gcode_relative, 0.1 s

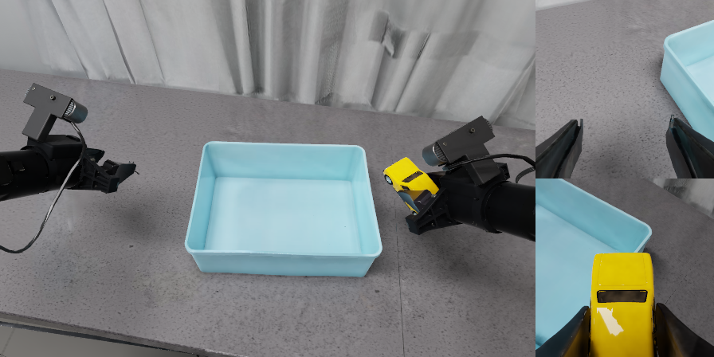R 368 -192 195, 63 43 -64, 63 -76 11, 44. L 350 285 182, 72 -23 -65, -30 -95 0, 59. Camera 3 -29 636, 62 11 -78, 17 -99 0

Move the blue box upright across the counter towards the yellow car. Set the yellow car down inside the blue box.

T1 G91 G1 X3.1 Y10.7 Z-2.3 A-0.6 B-0.5 C2.6 S32.6
T2 G91 G1 X0.0 Y0.0 Z0.0 A0.0 B0.0 C0.0 S60.4
